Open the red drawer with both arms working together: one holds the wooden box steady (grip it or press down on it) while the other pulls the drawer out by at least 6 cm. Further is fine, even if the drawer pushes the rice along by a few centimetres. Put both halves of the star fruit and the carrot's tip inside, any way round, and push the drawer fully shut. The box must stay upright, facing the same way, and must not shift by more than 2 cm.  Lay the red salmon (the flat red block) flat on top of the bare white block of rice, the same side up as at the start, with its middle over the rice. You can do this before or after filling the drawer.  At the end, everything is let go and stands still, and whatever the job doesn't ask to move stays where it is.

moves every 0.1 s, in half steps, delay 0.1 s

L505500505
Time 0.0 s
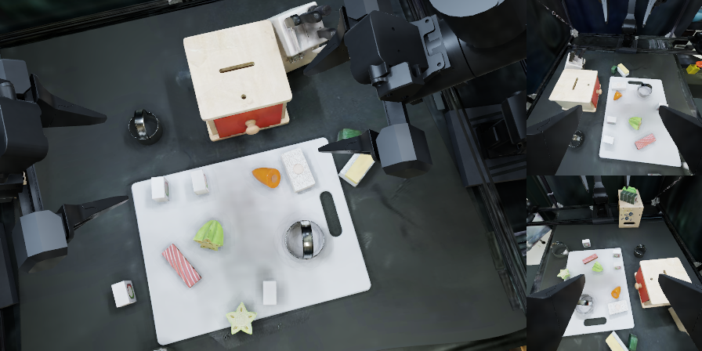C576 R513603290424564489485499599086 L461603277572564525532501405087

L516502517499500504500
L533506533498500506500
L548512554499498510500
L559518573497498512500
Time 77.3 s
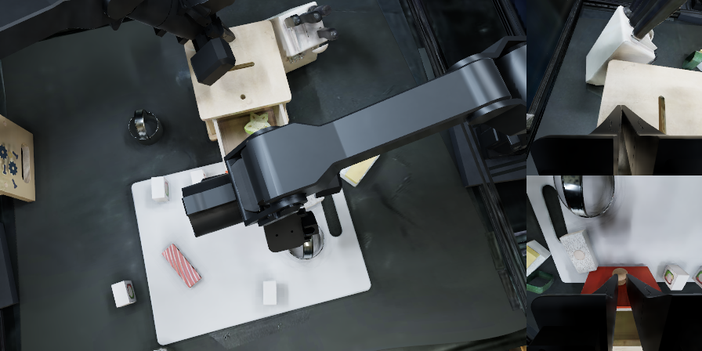C576 R501656283495598520403500476009 L487649342557580518535496407000

R502530494506500502500 L502514492
R502530494 L502516494
R502530492506500502500 L502516494
R501520496 L502516494
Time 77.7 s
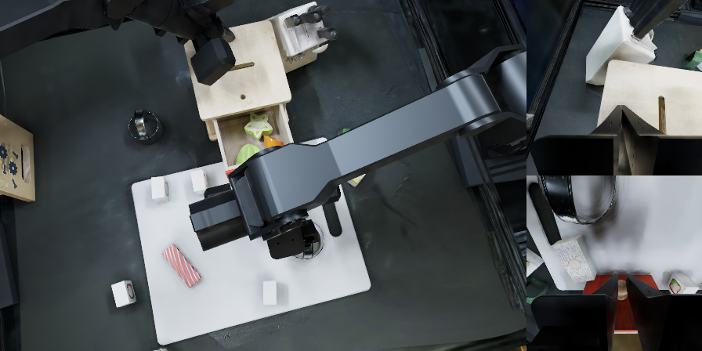C576 R502663282494597524403500476009 L487649342557580518535496407000

R495510511 L502516494
R492506523 L502516492
R492506529 L502516494
R494506530 L502516492
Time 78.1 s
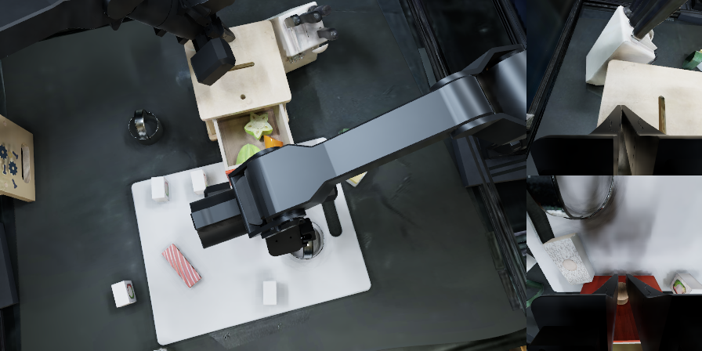C576 R501665285494597525403500476009 L487649342557580518535496407000

R490502529 L502518494
R492504529 L500516494
R495504519 L502516494
R494502521 L500518494
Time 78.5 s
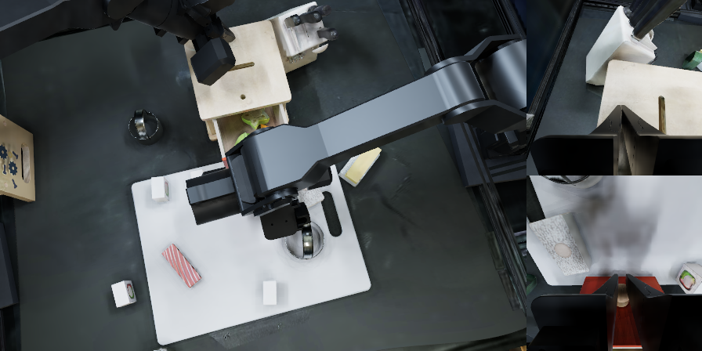C576 R500666290494597525403500476009 L487649342557580518535496407000

R493500525 L502514494
R492500531 L502516494
R492500531 L503514495
R493500527 L502514494
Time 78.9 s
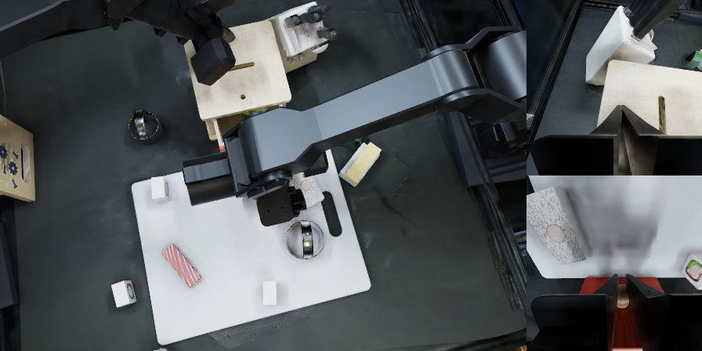C576 R499666295494597524403500476009 L487649342557580518535496407000

R494498523 L502518492
R492498521 L502516494
R494500521 L502516494
R494500517 L501516496
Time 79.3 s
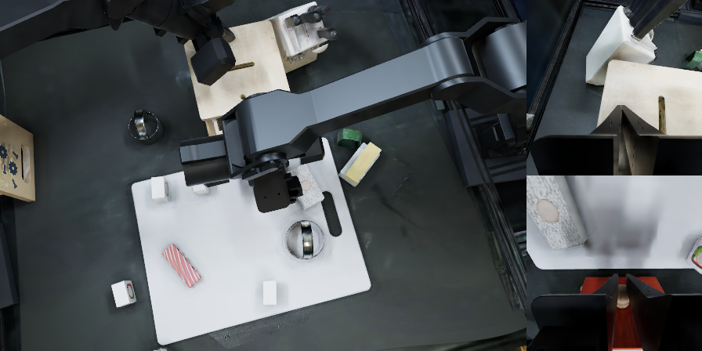C576 R497666299494597524403500476009 L487649342557580518535496407000

R494500515 L502516494
R494500515 L502516492
R496500514 L502514494
R497500512 L500516494
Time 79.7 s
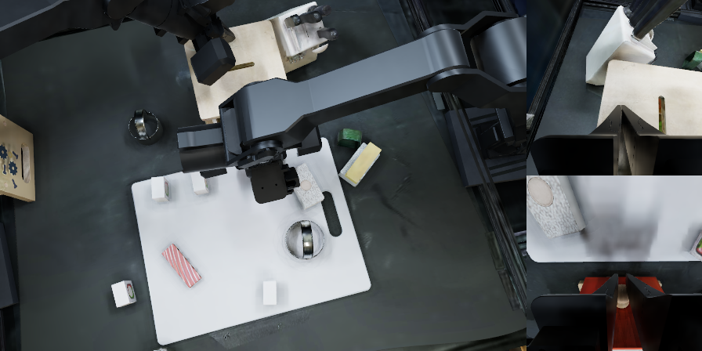C576 R496666303494597524403500476009 L487649342557580518535496407000

R497500510 L502514494
R495500511 L502518494
R497500510 L502514494
R497500510 L502516494
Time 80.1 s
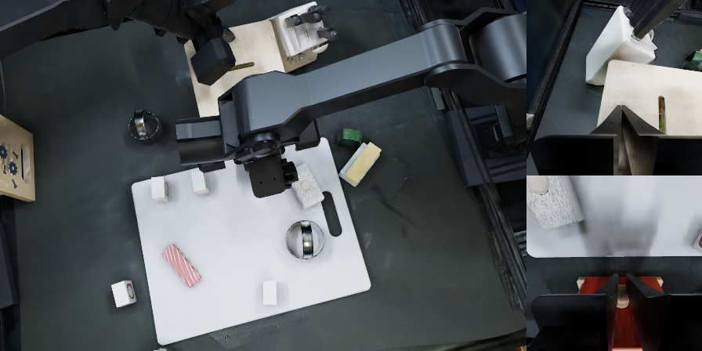C576 R496666305494597524403500476009 L487649342557580518535496407000

R497500510 L502518494
R497500510 L502516494
R497500510 L502516494
R496500509 L500514494
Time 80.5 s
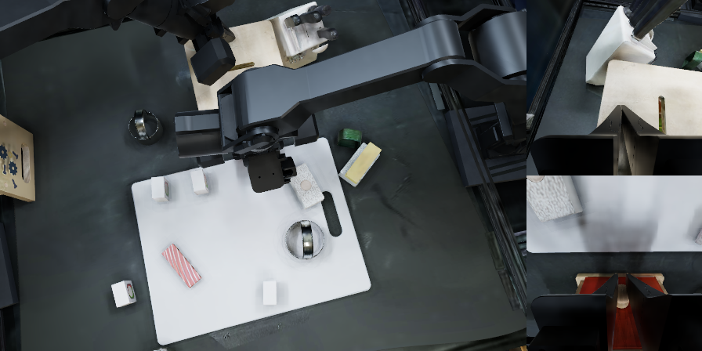C576 R495666306494597524403500476009 L487649342557580518535496407000

R497502510 L502516494
R498500508502500501500 L502518494
R498500508 L501514496
R499500504 L502516492
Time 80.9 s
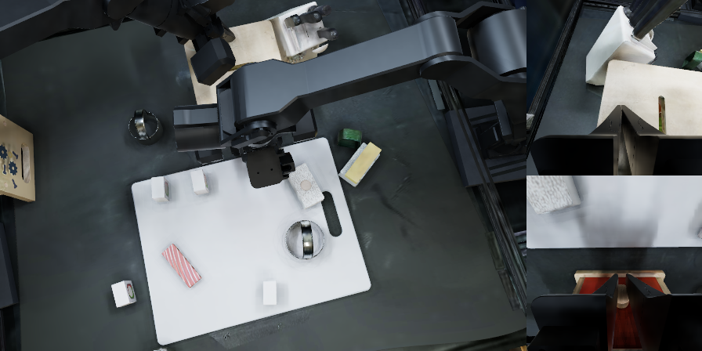C576 R495666308494597524403500476009 L487649342557580518535496407000

L502514494
L502516494
L502516492
L502518494
L502516494
L502516492
L502518492
L502516494
L502514494
L502516494
L500516494
L502516494
L502518494
L502516494
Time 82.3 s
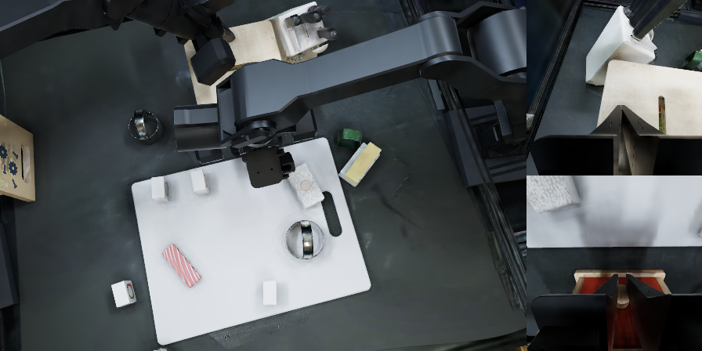C576 R495666308494597525403500476009 L487649342557580518535496407000

L502516494
L500516494
L502518494
L502516494
L502514492
L500516494
L502514494
L502516492
L502516494
L502518494
R508478471500500500540 L492494490
R515456442500500500540 L480470489
R500450436491510504540 L476458488
R485458446482520506540 L474448489
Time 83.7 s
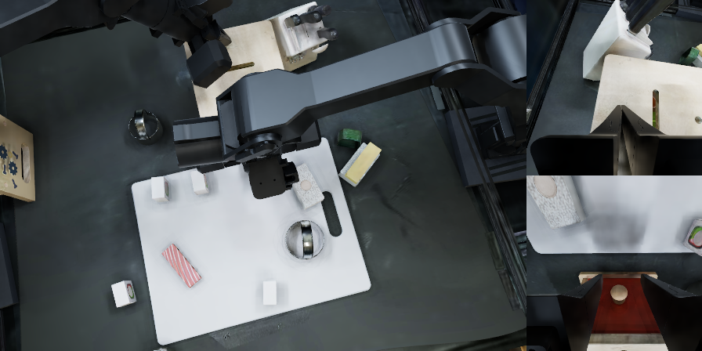C576 R496661302494597525403500476051 L485647339555582516535494406000

R485480471487514503528 L486464496
R497494489496504501509 L497488497
hold
hold
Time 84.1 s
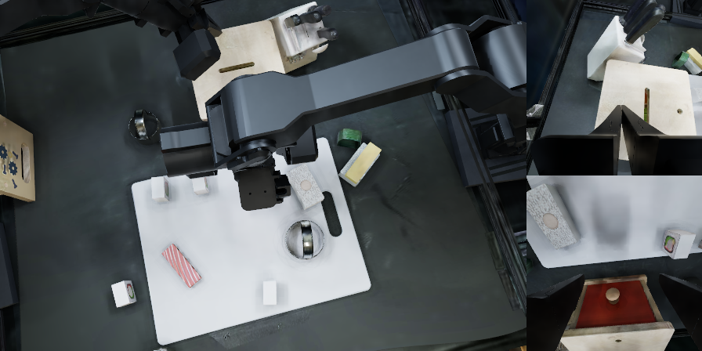C576 R494657297493598520401496484086 L482641339556582516535495407000

R503500497
hold
hold
hold
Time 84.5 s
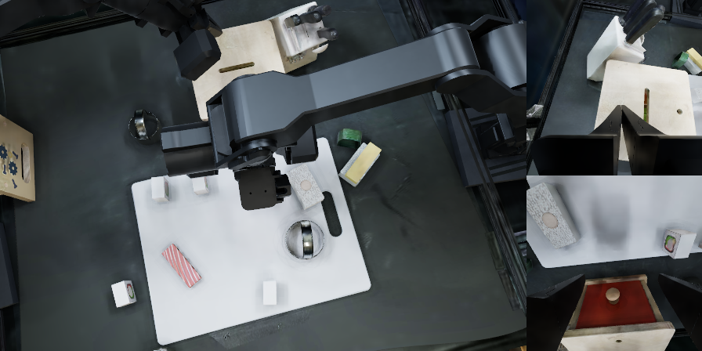C576 R494657297493598520401496484085 L483641339556582516535495406000

hold
R497500495498502499500
R490504489495508503500
R481510477489516510500
R472516466484524512500
R464520455479530515500
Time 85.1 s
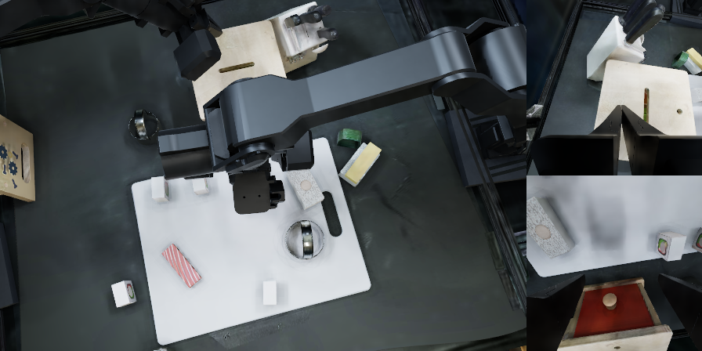C576 R491658294491598516401492492085 L483641339556582516535495406000

R458522448477534517500
R454522440470538519500
R451520433466540518500
R452520430465542516500
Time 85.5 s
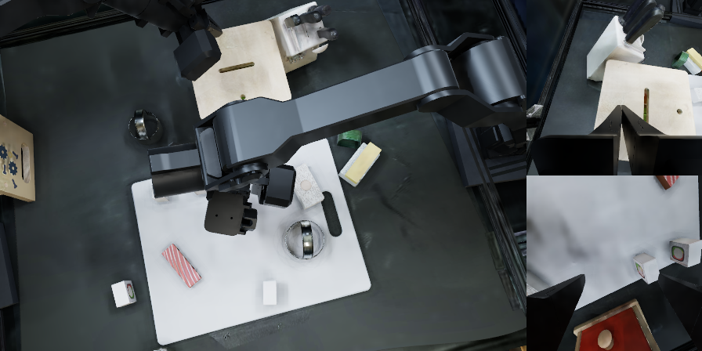C576 R483663283481598502404481519085 L483641339556582516535495406000

R453516426462542513500
R455514426460540510500
R461514430461538506500
R466510433462534504500
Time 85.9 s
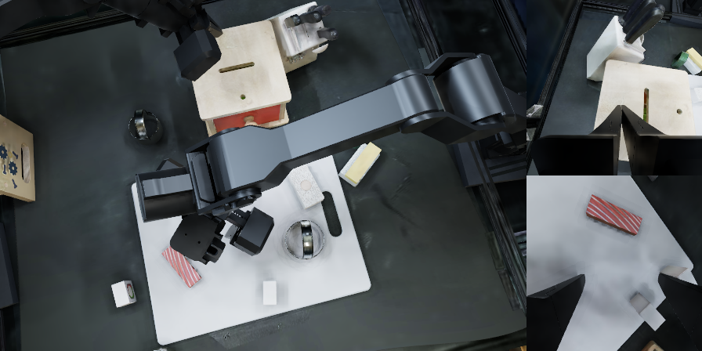C576 R474667268471594485416482551085 L483641339556582516535495406000

R471508439464530503500
R474504448468524502500
R479504455475520500500
R486502465482514499500
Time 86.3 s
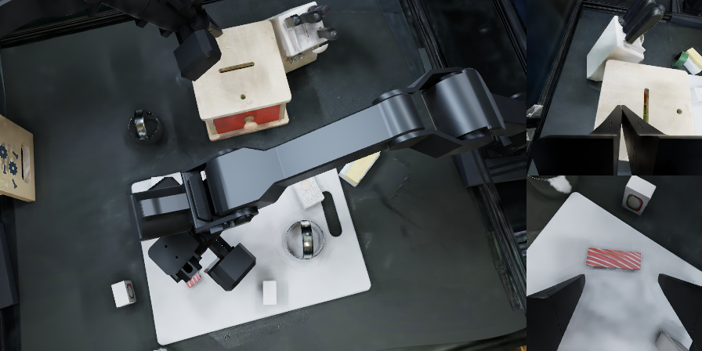C576 R468668256464588470430495571085 L483641339556582516535495406000

R493502480488508499500
R498502491494502498500
hold
hold
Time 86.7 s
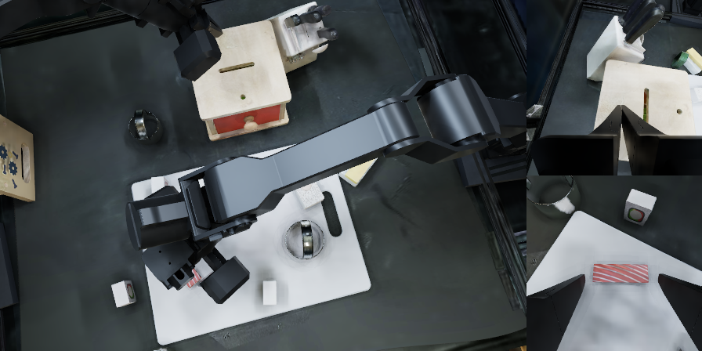C576 R467668253463587467432499574085 L483641339556582516535495406000

hold
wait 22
R499504498502500499500
R497508497
R495510497503502497500
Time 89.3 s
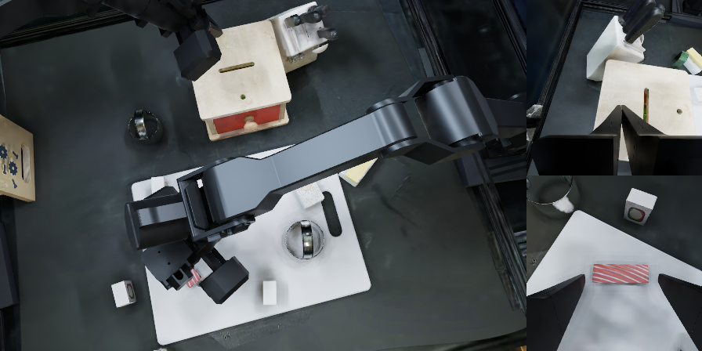C576 R467669253464587467432499573085 L483641339556582516535495406000

R497510497
R497506497503502497500
R497510497
R497510497503500497500
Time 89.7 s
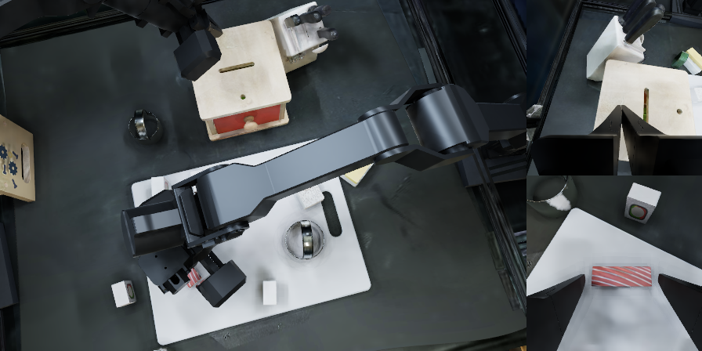C576 R466671252466589469433500574085 L483641339556582516535495406000

R496510499
R494508498502502499500
R497508497504502499500
R497510495503500497500
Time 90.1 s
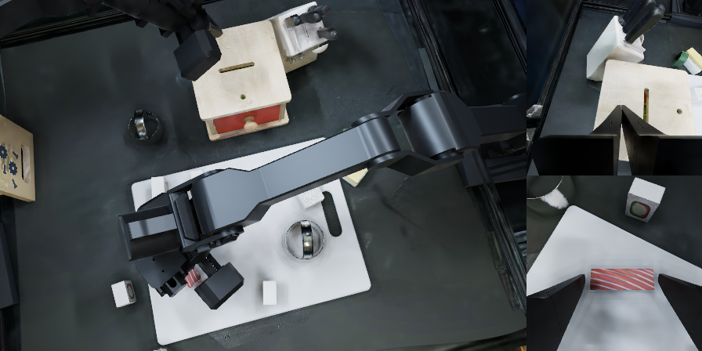C576 R465672252467589470433500574085 L483641339556582516535495406000

R497506497503500497500
R499508498
R498506499
hold
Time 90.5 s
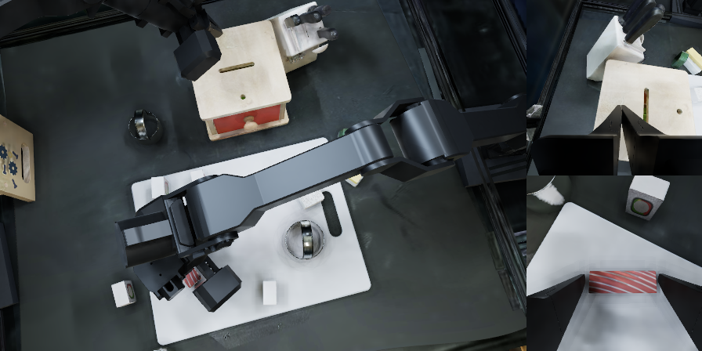C576 R465674251468591472433500575085 L483641339556582516535495406000

hold
hold
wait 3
R500500500500500500476
R500500500500500500476
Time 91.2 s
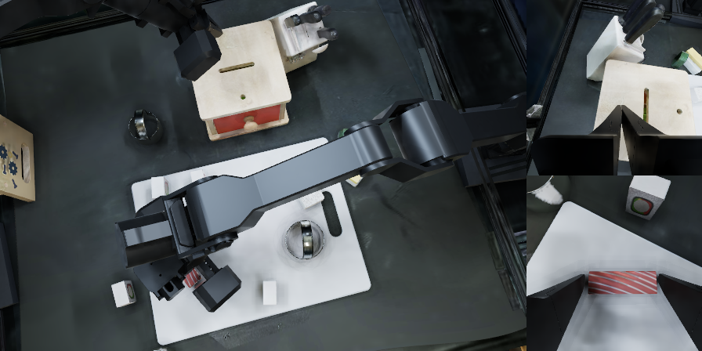C576 R465674251468591472433500575079 L483641339556582516535495406000

R500500500500500500489
R500502500501500498492
R500498500500500500492
R502500499500500500492
